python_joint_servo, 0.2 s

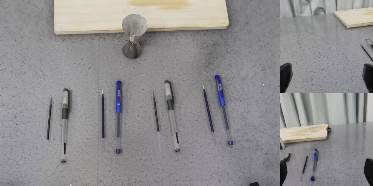R joints 5 -2 3 2 4 6, 186 -273 105, 100 9 -3, 9 -99 -12, 100. L joints -8 6 -2 4 12 0, 189 272 90, 97 -12 -22, -14 -99 -7, 89. Camera 154 5 718, 30 -6 -95, -2 -100 6
right.servo_j([0.089, -0.036, 0.051, 0.036, 0.068, 0.100])
right.gripper.move(0.100)
left.servo_j([-0.148, 0.107, -0.027, 0.067, 0.212, -0.002])
left.gripper.move(0.089)

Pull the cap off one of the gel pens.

left.servo_j([-0.237, 0.418, -0.264, -0.017, 0.359, -0.072])
left.gripper.move(0.073)
